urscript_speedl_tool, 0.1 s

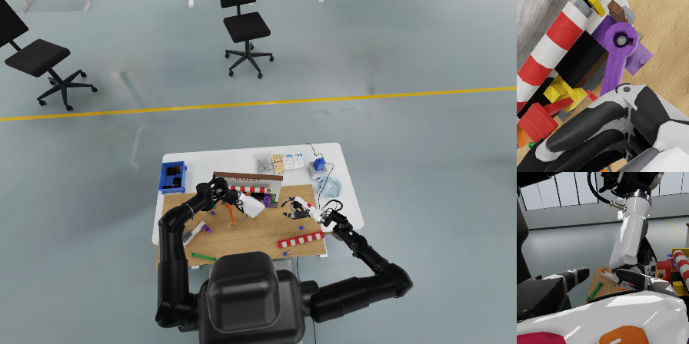R 107 965 349, -98 4 -18, -18 11 98, 27, tips -25 120 189, -26 168 195, -32 130 140, -50 131 137, -69 135 136. L -24 1074 405, 7 89 45, 62 31 -72, 21, tips 25 125 189, 26 168 194, 33 132 138, 50 134 137, 68 137 134. Camera 1314, 0 87 49, 100 0 0

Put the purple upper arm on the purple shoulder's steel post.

speedl(in_tool([-0.075, 0.040, 0.044, -0.46, 0.65, 0.60]), a=5) # right
rq_move(165) # right
set_thumb([0.000, 0.000, 0.000]) # right
set_index([0.000, 0.000, 0.000]) # right
set_middle([0.000, 0.000, 0.000]) # right
set_ring([0.000, 0.000, 0.000]) # right
set_little([0.000, 0.000, 0.000]) # right
speedl(in_tool([0.016, -0.015, -0.060, 0.00, 0.12, -0.03]), a=5) # left
rq_move(185) # left
set_thumb([0.000, 0.000, 0.000]) # left
set_index([0.000, 0.000, 0.000]) # left
set_middle([0.000, 0.000, 0.000]) # left
set_ring([0.000, 0.000, 0.000]) # left
set_little([0.000, 0.000, 0.000]) # left
